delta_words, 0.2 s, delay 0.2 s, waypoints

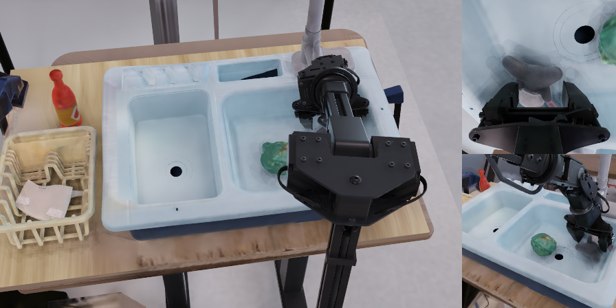R 141 693 575, 18 93 31, -98 16 10, 55. Camera 722, 0 80 60, 100 0 0

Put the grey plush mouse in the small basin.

R left 3 down 6 away 2 tipnear 1 open 1
